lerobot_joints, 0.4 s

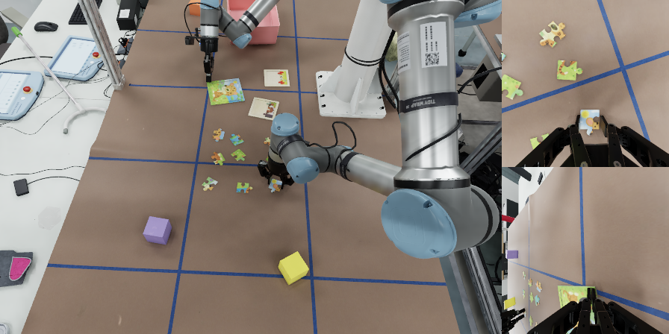R joints 41 -36 38 -16 129 83, 599 -40 20, 2 57 -82, -4 -82 -57, 5. L joints -31 -80 -107 -125 -111 42, 308 475 13, 0 0 -100, -94 33 0, 46. Camera 397 1098 1017, 0 -57 -82, -100 -3 2
{"right_j1.pos": 41.4, "right_j2.pos": -36.3, "right_j3.pos": 38.5, "right_j4.pos": -16.2, "right_j5.pos": 128.5, "right_j6.pos": 82.9, "right_grip.pos": 6, "left_j1.pos": -31.0, "left_j2.pos": -80.4, "left_j3.pos": -106.7, "left_j4.pos": -125.0, "left_j5.pos": -110.8, "left_j6.pos": 41.7, "left_grip.pos": 53}

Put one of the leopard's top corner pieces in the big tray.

{"right_j1.pos": 41.2, "right_j2.pos": -36.3, "right_j3.pos": 38.1, "right_j4.pos": -15.9, "right_j5.pos": 128.4, "right_j6.pos": 83.0, "right_grip.pos": 5, "left_j1.pos": -31.0, "left_j2.pos": -80.6, "left_j3.pos": -106.4, "left_j4.pos": -125.2, "left_j5.pos": -110.7, "left_j6.pos": 41.7, "left_grip.pos": 53}
